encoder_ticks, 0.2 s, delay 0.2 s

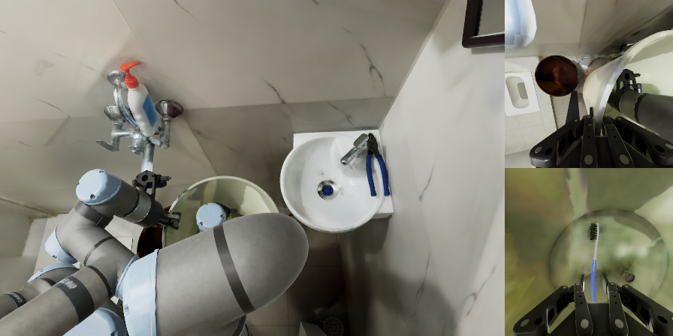R joints 124 -50 128 -163 -80 21, 262 129 -165, -16 10 -98, 19 -97 -13, 40. L joints 66 -108 150 -135 -101 -33, 283 228 45, -3 -20 -98, 15 -97 19, 13. Camera 172 -126 901, 35 17 -92, 20 -97 -11
3454,1475,3504,194,1138,2288,40,2802,819,3759,508,899,1675,13

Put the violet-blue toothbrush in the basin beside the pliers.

3454,1477,3504,190,1139,2289,0,2802,819,3759,508,900,1675,0
